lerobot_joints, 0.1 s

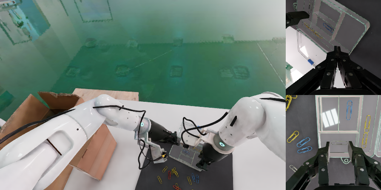R joints 93 -84 -80 37 -105 -73 43, 451 -91 21, 3 11 -99, 97 -23 0, 34. L joints -81 75 55 -32 91 59 83, 507 12 36, 19 -55 -81, -14 81 -57, 0. Camera 225 20 713, 60 25 -76, 26 -96 -12
{"right_j1.pos": 93.3, "right_j2.pos": -83.9, "right_j3.pos": -80.0, "right_j4.pos": 37.5, "right_j5.pos": -105.4, "right_j6.pos": -72.8, "right_j7.pos": 42.6, "right_grip.pos": 36, "left_j1.pos": -81.3, "left_j2.pos": 74.8, "left_j3.pos": 55.5, "left_j4.pos": -31.6, "left_j5.pos": 91.0, "left_j6.pos": 58.9, "left_j7.pos": 83.4, "left_grip.pos": 0}

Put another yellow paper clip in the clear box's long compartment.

{"right_j1.pos": 95.3, "right_j2.pos": -82.4, "right_j3.pos": -79.9, "right_j4.pos": 41.9, "right_j5.pos": -105.1, "right_j6.pos": -75.5, "right_j7.pos": 45.5, "right_grip.pos": 31, "left_j1.pos": -81.2, "left_j2.pos": 74.8, "left_j3.pos": 55.7, "left_j4.pos": -31.9, "left_j5.pos": 91.3, "left_j6.pos": 58.7, "left_j7.pos": 83.0, "left_grip.pos": 0}
